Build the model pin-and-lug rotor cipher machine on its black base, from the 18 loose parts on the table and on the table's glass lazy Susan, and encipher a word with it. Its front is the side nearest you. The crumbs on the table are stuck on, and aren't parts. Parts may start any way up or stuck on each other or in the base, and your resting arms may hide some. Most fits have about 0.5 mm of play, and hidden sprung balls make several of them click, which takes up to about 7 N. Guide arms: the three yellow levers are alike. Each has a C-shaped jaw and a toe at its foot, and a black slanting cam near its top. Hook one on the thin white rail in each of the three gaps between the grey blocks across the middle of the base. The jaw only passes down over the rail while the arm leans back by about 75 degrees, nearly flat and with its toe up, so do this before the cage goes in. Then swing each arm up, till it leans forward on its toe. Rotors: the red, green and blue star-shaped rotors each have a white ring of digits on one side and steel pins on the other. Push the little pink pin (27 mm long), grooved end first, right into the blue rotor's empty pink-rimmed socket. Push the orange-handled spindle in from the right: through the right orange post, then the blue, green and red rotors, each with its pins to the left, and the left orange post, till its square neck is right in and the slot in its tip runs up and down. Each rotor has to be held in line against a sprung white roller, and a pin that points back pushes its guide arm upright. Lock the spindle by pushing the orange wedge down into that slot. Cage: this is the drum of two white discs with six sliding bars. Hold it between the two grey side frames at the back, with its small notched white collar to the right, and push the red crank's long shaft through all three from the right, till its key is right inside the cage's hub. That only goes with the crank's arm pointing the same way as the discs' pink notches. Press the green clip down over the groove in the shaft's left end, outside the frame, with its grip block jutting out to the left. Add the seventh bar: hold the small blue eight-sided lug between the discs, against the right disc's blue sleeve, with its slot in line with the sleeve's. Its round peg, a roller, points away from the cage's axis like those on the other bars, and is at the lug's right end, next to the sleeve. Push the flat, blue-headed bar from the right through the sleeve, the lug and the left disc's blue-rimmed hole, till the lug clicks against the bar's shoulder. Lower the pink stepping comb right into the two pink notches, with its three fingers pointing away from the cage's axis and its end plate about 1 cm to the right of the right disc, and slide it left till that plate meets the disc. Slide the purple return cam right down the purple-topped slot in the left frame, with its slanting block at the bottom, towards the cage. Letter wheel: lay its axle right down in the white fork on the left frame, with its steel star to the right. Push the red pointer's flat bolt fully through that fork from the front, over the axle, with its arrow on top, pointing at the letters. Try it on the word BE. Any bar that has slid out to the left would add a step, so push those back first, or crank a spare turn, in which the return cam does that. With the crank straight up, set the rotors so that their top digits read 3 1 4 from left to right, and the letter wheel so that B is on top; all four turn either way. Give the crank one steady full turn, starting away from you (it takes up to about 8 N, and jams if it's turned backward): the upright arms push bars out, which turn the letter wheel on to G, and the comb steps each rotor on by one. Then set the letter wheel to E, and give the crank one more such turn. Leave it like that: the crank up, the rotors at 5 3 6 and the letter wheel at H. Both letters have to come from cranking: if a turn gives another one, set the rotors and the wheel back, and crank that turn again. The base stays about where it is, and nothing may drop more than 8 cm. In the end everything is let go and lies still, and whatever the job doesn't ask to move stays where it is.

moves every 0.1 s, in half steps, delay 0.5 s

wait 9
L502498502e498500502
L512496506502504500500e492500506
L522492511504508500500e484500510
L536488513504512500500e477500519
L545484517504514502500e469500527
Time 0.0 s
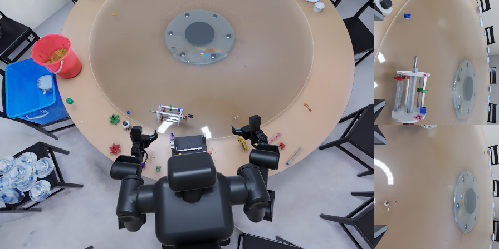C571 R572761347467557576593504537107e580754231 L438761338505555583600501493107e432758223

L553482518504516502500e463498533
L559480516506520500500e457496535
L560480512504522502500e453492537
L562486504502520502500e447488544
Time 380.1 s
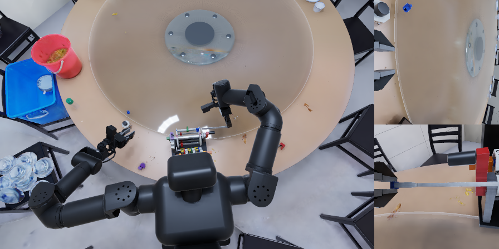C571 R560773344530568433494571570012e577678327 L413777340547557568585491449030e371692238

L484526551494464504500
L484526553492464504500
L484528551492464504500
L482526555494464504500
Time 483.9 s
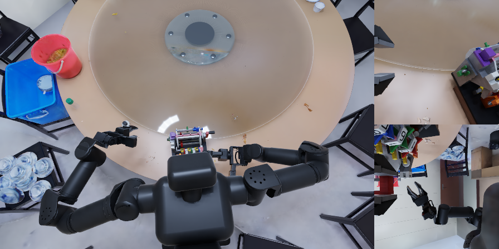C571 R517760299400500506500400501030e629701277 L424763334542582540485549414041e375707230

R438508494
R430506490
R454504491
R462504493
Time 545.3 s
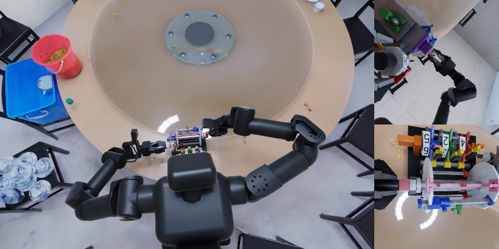C571 R533772333465593496492501600017e619694298 L466771314599497510505428430055e383728240

L500500500500500500474
hold
hold
hold
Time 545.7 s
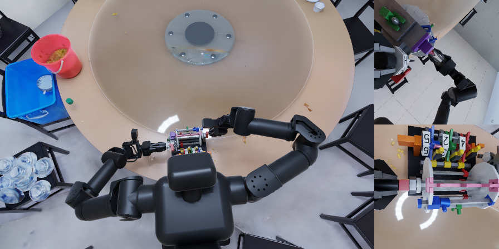C571 R533772333465593496492501600017e619694298 L466771314600497509504428430026e383728240

hold
L500500500484500498490
L498500500468500497490
L498500500464500499490
L496498500462500499490
L496498502462500499490
L496500502464500497490
L496500502464500497490
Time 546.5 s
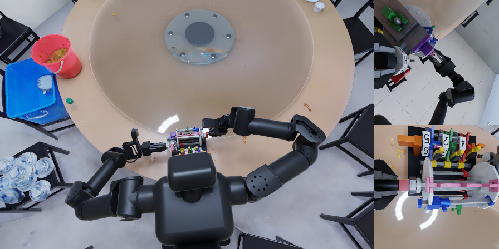C571 R533772333465593496492501600017e619694298 L466771313599497510504423437026e383728241

L496500502464502497490
L496500502464502497490
L496502502462500497490
L496502502462500497490
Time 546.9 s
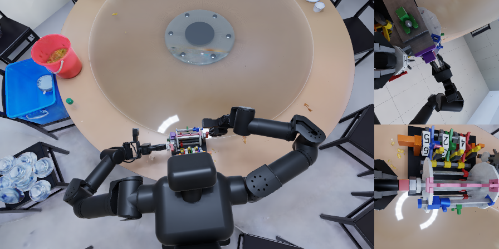C571 R533772333465593496492501600017e619694298 L466771313599498511502408462026e382727244

L496502502464500497490
L496502502464500497490
L496502502464500497490
L496502502464500497490
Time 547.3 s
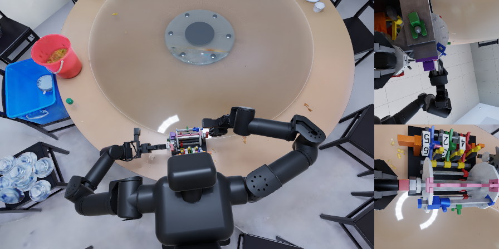C571 R533772333465593496492501600017e619694298 L466771313599499510500401488026e383727247

L496502502462500497490
L496502502462500497490
L496502502464500497490
L496502502464500499490
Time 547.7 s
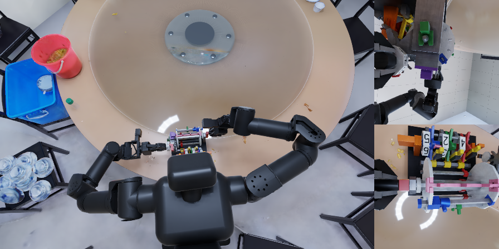C571 R533772333465593496492501600017e619694298 L466771313599499511497401516026e384729250

L496502502462500499490
L496504500462500497490
L496504500464500497490
L496504500480500499490
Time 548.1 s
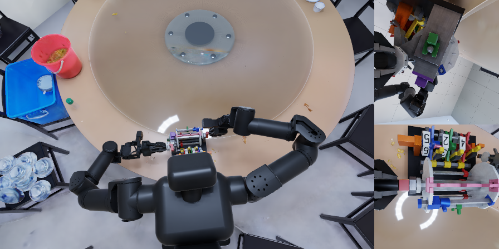C571 R533772333465593496492501600017e619694298 L466771313599500511495410543026e384729254

L496504502e496490510
L496502502e496490508
L496502502
L496502502
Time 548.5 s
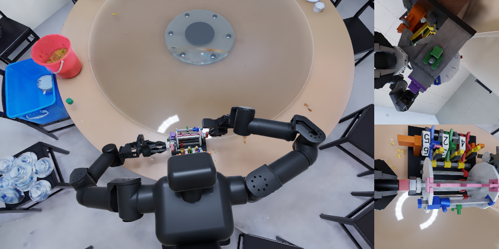C571 R533772333465593496492501600017e619694298 L466770313599500510493426567026e384727257

L496502502
L496502502
L496502502
L496502502
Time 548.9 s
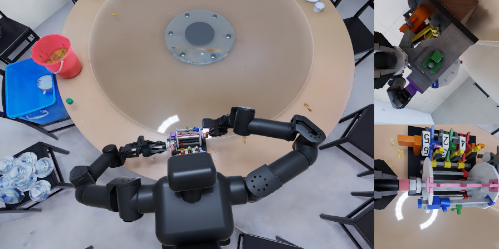C571 R533772333465593496492501600017e619694298 L466771313600500510493430571026e383726258

L496502502
L496502502
L496502502
L496502502
L498500500500500502531
L500500500500500502531
L502500500500500500526
L502498500500500498508
L488498500
L476500499
L482500503
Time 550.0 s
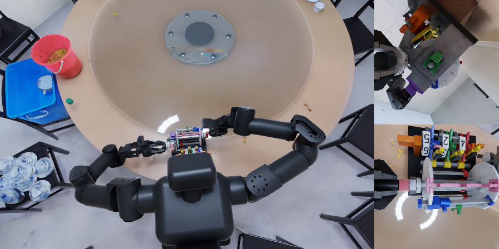C571 R533772333465593496492501600017e619694298 L466771313600501510494430571039e383726258

L484498502e492482512
L484496502e492480514
L482502501
L486500498
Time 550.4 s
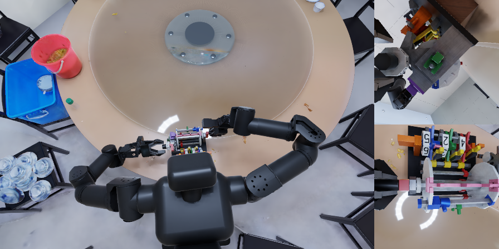C571 R533772333465593496492501600017e619694298 L465771312600500509494430571055e383725259

L488500500
L488500500
L488500500
L490498500e494484512
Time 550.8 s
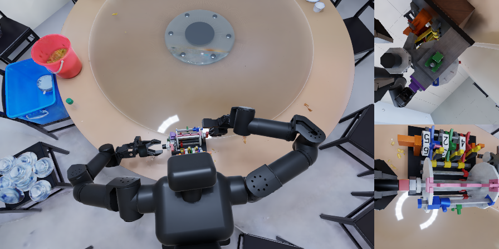C571 R533772333465593496492501600017e619694298 L461771312600500510493430571055e382723260

L494498502e494484512
hold
hold
hold
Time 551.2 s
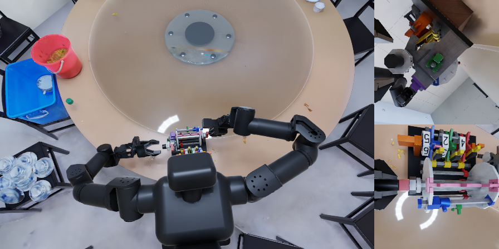C571 R533772333465593496492501600017e619694298 L459771312600501510493430571055e382723260

R498500504
R498500506
R498502512
R498502516
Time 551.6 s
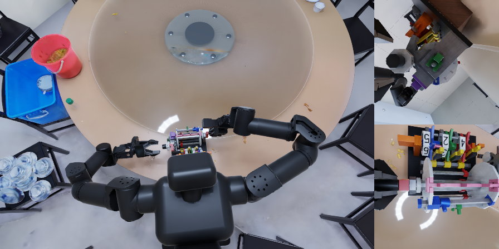C571 R533772333465593496492501600017e619694298 L457771312600501510493430571055e381721262

R499506520
R497508522
R497510522
R499512520
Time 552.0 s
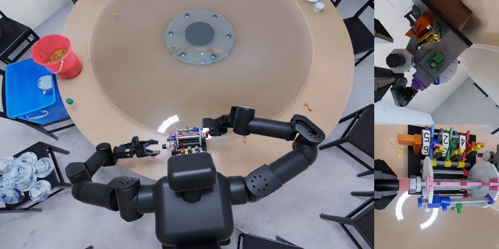C571 R533772334465594496492501600017e619694298 L457771312600500510493430571055e381721262

R499514518
R497516518
R496518516
R496520514
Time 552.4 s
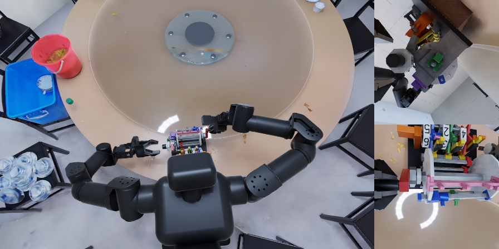C571 R532773338465594497492501600017e618694300 L457771312600500510493430571055e381721262

R498522510
R498522508
R498524506
R498524504
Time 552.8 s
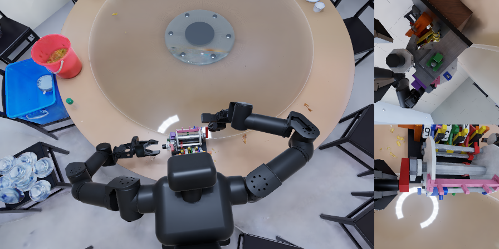C571 R532776342465594497492501600017e616695302 L457771312600500510493430571055e381721262

R498524500
R498526498
R498526494
R498524492
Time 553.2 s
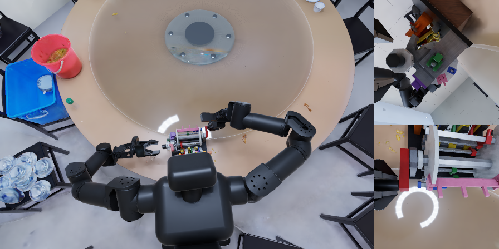C571 R532780344465594497492500600017e615697303 L457771312600500510493430571055e381721262

R498524490
R498524486
R498522484
R499522482
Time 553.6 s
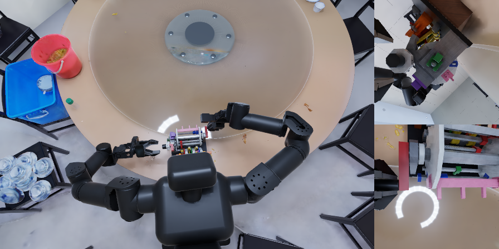C571 R532785345465594497492500600017e614699304 L457771312600500510493430571055e381721262

R499520478
R499518476
R499514476
R499514474
